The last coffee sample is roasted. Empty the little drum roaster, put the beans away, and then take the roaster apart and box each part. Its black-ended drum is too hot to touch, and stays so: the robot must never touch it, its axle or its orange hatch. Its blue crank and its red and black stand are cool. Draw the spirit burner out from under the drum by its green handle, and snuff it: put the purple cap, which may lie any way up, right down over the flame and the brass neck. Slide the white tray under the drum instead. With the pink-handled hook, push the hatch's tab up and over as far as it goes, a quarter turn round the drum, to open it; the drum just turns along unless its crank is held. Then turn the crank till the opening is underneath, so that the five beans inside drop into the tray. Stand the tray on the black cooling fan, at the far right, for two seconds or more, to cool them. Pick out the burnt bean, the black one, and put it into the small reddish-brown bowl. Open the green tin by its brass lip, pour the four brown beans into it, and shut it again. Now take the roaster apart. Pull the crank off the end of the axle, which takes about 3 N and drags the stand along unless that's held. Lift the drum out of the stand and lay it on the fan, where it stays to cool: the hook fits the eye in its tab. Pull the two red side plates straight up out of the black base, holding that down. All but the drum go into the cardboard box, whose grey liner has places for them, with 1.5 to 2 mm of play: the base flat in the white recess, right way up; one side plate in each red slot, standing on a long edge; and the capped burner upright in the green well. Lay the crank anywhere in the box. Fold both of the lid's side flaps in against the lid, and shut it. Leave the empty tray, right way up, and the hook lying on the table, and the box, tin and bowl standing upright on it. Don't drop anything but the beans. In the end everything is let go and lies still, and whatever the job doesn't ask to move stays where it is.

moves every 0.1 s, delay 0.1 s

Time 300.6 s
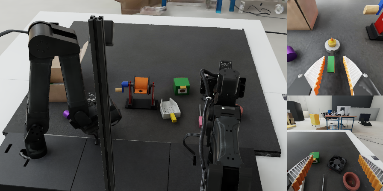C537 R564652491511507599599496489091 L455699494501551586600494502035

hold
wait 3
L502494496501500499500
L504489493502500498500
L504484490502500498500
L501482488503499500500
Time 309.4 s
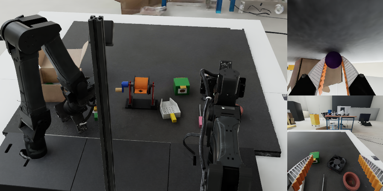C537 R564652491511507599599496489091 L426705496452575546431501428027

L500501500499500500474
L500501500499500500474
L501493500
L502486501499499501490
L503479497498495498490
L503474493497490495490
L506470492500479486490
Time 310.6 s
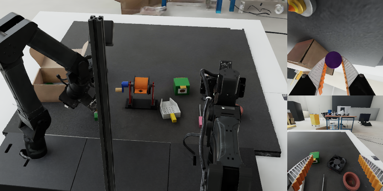C537 R564652491511507599599496489091 L435689497466586538470529409027

L516482500508457468490
L517484501509457467490
L518489502509457466490
L518494503509457465490
L523494505510458465490
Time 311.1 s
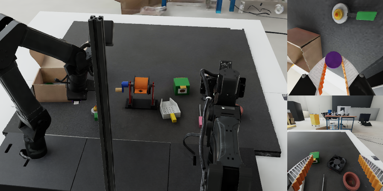C537 R564652491511507599599496489091 L440685497482592535529539412027

L528494505511459464490
L528495507511459463490
L528495508511458462490
L525495512513457463490
L524494514515457463490
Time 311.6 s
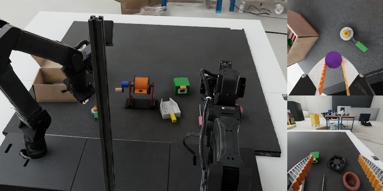C537 R564652491511507599599496489091 L446685498498591540578526443027

L524495515515456462490
L524494516516456462490
L522497517516455463490
L520500516515455464490
L517501515514459467490
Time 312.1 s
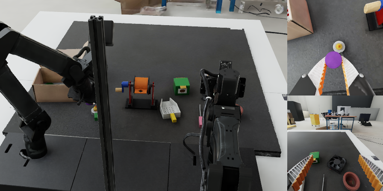C537 R564652491511507599599496489091 L452688498510584553599495490027

L515501514513463471490
L506499512511473481490
L498498509508481489490
L495496508507487495490
L497495508506492497490
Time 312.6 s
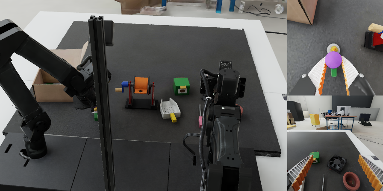C537 R564652491511507599599496489091 L453691498509579561595475518027

L499494508506495498490
L500495508505496499490
L500495508505497499490
L501494508505497499490
L501495507504497499490
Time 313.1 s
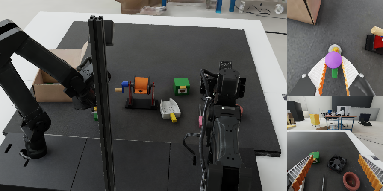C537 R564652491511507599599496489091 L452691499508577563594474520027

L501497505503498500490
L501498503
L501499501
L502499500
L502499500
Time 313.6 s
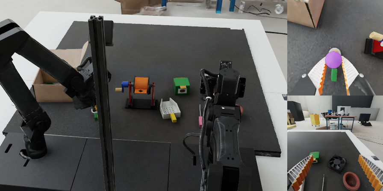C537 R564652491511507599599496489091 L452690500507576565594473521027

L502499500
hold
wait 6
L501503505499501499490
L501507510498502499490
L503510516499503498490
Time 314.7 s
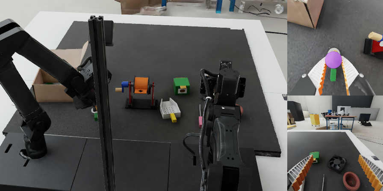C537 R564652491511507599599496489091 L452691501507576565594474521027

L505509520501504496490
L506509518502504496490
L504511514502503496490
L503514505500502498490
L502516497499502500490
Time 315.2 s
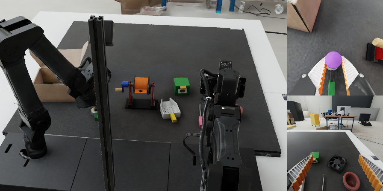C537 R564652491511507599599496489091 L453694507508575566594472520027

L500513494
L498509494
L497506494
L496506494
L496506494
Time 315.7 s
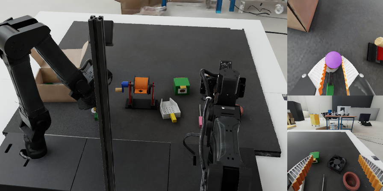C537 R564652491511507599599496489091 L454696507508575566594473520027

L496506494
L497505495
L499503497
hold
L503501498499502499490
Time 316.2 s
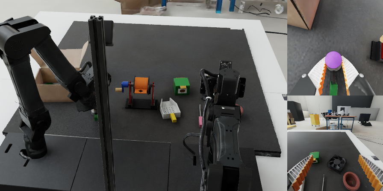C537 R564652491511507599599496489091 L452697506508576565594473520027

L506501496499504500490
L507502496499504500490
L507503496500504500490
L503503498502502502490
L499504500504500505490
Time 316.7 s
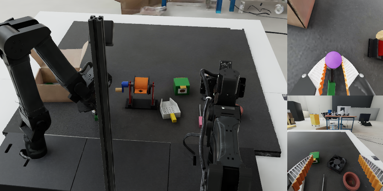C537 R564652491511507599599496489091 L455698505511575565595472517027

L500499504507498507490
L501493510510495508490
L500492509512494510490
L500491509512494511490
L499497504509497510490
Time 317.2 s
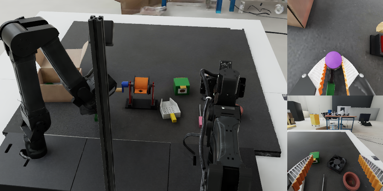C537 R564652491511507599599496489091 L456699504504572570597481514027

L498502500505500508490
L498502501503500506490
L497500502502499504490
L497499502502499503490
L497499502501499503490
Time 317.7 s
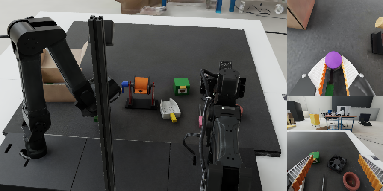C537 R564652491511507599599496489091 L456699504502570572598485512027

L497500502501499503490
L497500502501499503490
L497499502501499503490
L497499501501499503490
L498499501
L498499501
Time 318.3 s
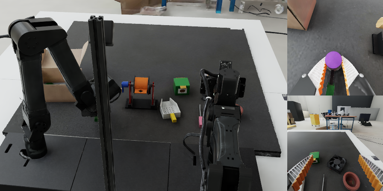C537 R564652491511507599599496489091 L456699504500569573598487513027

hold
hold
hold
L499500500500500500520
L499500500500500500520
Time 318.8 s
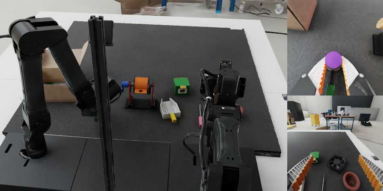C537 R564652491511507599599496489091 L455699504499569573598488513027

L500500500500500500518
hold
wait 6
R497498498498500500500 L499493498
R494497496497500500500 L497486496
R488507494489499501500 L497477495499502501500
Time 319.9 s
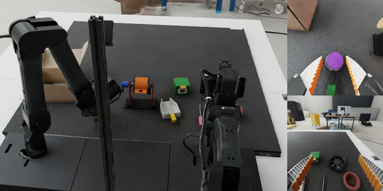C537 R563653491509509599600496492091 L454699504498569572599489513045

R487515491484501501500 L499471494498504501500
R483522488478501501500 L507473497497520502500
R481531487473501502500 L514478499495535504500
R475534486470500502500 L522480502496548503500
R470535485470499502500 L527481504499556501500
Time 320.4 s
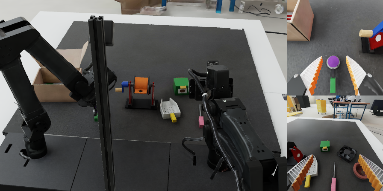C537 R549660489497534594600496505091 L456687505512570570599491492045

R458537488472495504460 L534481507502561499495
R451538491475493507460 L541478509505563497495
R461546491479495505462 L538482505504564496500
R469548492483496504483 L537481503504563494500
R478538496489498505491 L533483501503562493500
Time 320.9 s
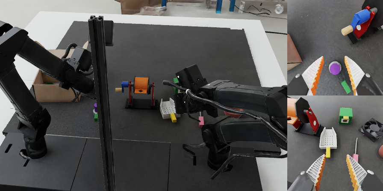C537 R532681483485568572598499521035 L462684511546574549578493437041

R483535495491498504500 L528488495502561493500
R487519499495499504500 L524489492500558492500
R489509503499499503500 L520489490499556491500
R492502504501500503500 L517488490499550491500
R495500502501500503500 L514488490498544491500
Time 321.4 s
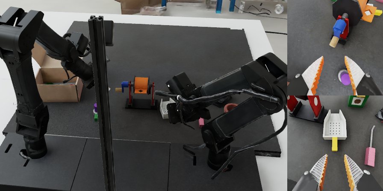C537 R528691482484575564597501524035 L469682516565575513527493404041

R497499501 L511491489497535493500
R498500500 L508494490496528494500
L505500496497518498500
L503504503500511500500
L502502502499506499500
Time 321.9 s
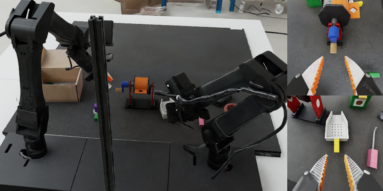C537 R527690482482574564597502524035 L472682518564576494496495400041

L502501499499503498500
L502499496497502497500
R501502499 L502499495497501497500
R501502499 L503499495497501497500
R501501499 L503499495497501497500
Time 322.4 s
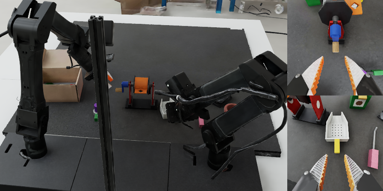C537 R527690482482574565597503523035 L472683519563578494494497400041

L503498495497501497500
L503498496497501497500
L503498497497501496500
L503498498498500497500
L502497500
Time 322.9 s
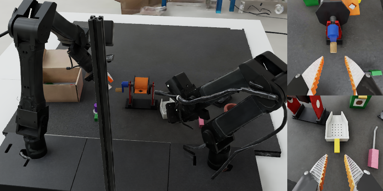C537 R527691482482574565597503523035 L472683517564576491493494400041

L501497501
L500498502
L500498502
L500499502
hold
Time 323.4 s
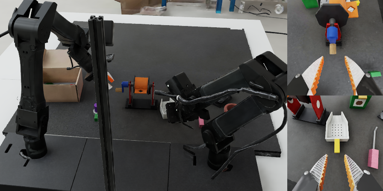C537 R527690482482574565597503523035 L473683517565576491493494400041

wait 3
R501501505501501500500
R501501511503502500500
R499504515504501500500
R497505520505500501500
R496506522506500502500
R494505524507499503500
R493504522507499503500
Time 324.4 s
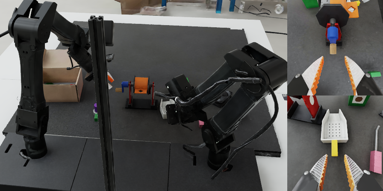C537 R528695486484574565598503521035 L473683517565575491493494400041

R495505519505499502500
R496507511502499500500
R498510504499499499500
R498507502
R498503503
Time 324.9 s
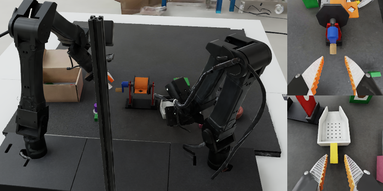C537 R527700488485575564598502521035 L473683517565575491493494400041

R497499504
R498499504
R498500503
R498499503
R499500503
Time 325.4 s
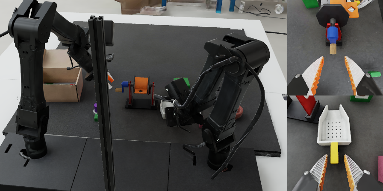C537 R527700488484575564598502521035 L473683517565575491493494400041

R499499502
R499499502
hold
hold
R500499501500500500466
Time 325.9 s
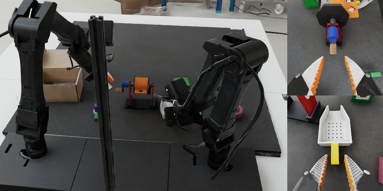C537 R527700489484575564598502522035 L473683517565575491493494400041

R500499501500500500466
R500499501500500500487
R500500501500500500487
R500500501500500500487
hold
R501497495499501499490
R502494490499502499490
R505492481498504497490
R509492475497505495490
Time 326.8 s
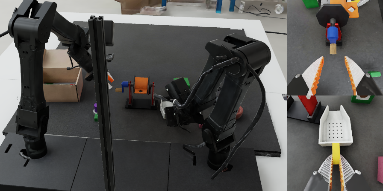C537 R526698487483574565597503523014 L473683517565575491493494400041

R513492466497510493490
R518491460497514491490
R516488459500517492490
R516483463503519493490
R507481469507520495490
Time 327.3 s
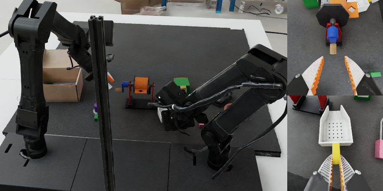C537 R523693473486576564598500521014 L473683517565576491493494400041

R500479474510520497490
R484483483511520499490
R472487490512518501490
R462495507512517503490
R455501519511514505490
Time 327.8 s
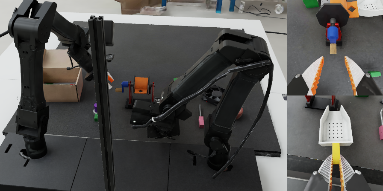C537 R509691464495573568600498509014 L473683517565576491493494400041

R460505530510511502490
R464507534509507501490
R481509533507503498490
R496513531504500495490
R498507528503500498490
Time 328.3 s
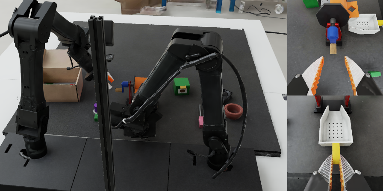C537 R497697474501571570600500498014 L473683517565576491493494400041

R493501525502500502490
R492498515
R493497507
R496498503
R499498502
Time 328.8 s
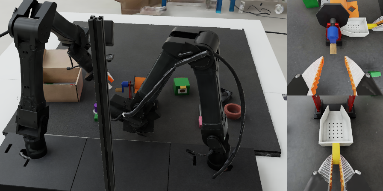C537 R495698480499571570600503498014 L473683517565576491493494400041

R500498502502500498490
R501498502502500497490
R502498501502501497490
R503498501502501497490
R504499501502501497490
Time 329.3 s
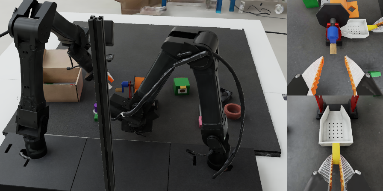C537 R493698481498571570600504498014 L473683517565576491493494400041

R505499500
R505499500
R504499499
R503500499
R502500499
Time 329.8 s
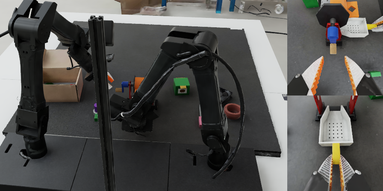C537 R495698481501570572600501498014 L473683517565576491493494400041

hold
hold
hold
hold
hold
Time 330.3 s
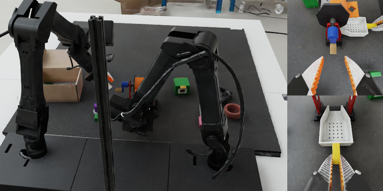C537 R495698481501570572600501497014 L473683517565576491493494400041

R489497508500499505490
R478494516500498509490
R477494523500498509490
R480497528499498508490
R487500529499497506490
R490502529499496504490
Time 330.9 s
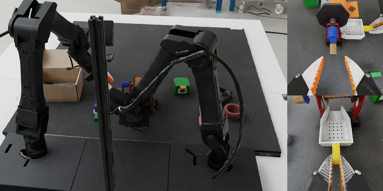C537 R492696488499569572600506496014 L473683517565576491493494400041

R490501528500495504490
R490501527500495504490
R501505520499497501490
R511510514498499497490
R509511508498498497490
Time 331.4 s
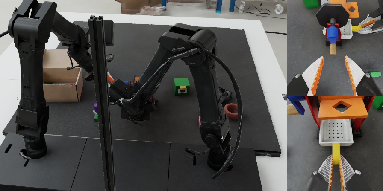C537 R494696496500569573600505495014 L473683517565576491493494400041

R507511504497498497490
R505511501497498498490
R505511500496498498490
R505511500496498498490
R505511500496498498490
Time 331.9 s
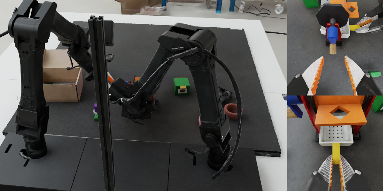C537 R494696497501568574600504495014 L473683517565576491493494400041

R505511499496498498490
R505510498496498498490
R505510497496498498521
R505510496496498498521
R504510496496499499518
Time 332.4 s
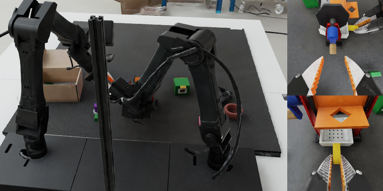C537 R495698498501569573600502496033 L473683517565576491493494400041

R502504496
R500500497
R500499499
R499497500
R499497500
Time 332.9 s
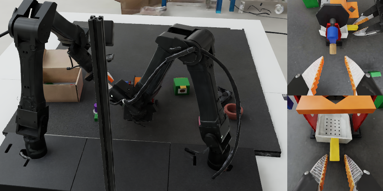C537 R496700497501571571600502497034 L473683517565576491493494400041

R499497500
R499497500
R499496501
R499496501
R499496501
R499497501
R499497501
R499497501
R499497501
R499498500
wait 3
R502491490501500500500 L507508498
R505482480502501499500 L514517496501500501500
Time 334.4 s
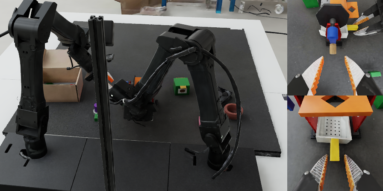C537 R495699497501570571600503497034 L473683518565576491493494400041

R513477470501502498500 L519522497501499501500
R521478464500503496500 L522528495500499501500
R541485469494502494500 L518525495
R555489476489500492500 L512524496496500500500
R568493482486498493500 L506520495495500501500
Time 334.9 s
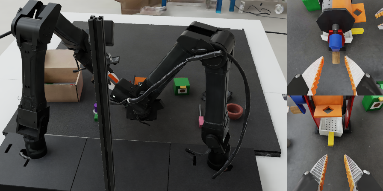C537 R502688486499571571600503498034 L479686519566575495494499400041

R572498485484496494500 L504517493495500501500
R571507483483493495500 L503514493495501501500
R566514482482490496500 L503512493496501501500
R556518484484489498500 L503512493496501501500
R547519487486488500500 L503512493496501501500
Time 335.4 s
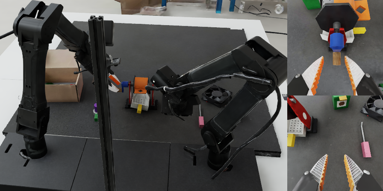C537 R533687484502579561600503492034 L479688519565575495494498400041

R533517493491488502500 L503511493496501501500
R523513499495488503500 L503507495
R513510501497488503500 L502503497
R509507504499490504500
R506502507501494503500
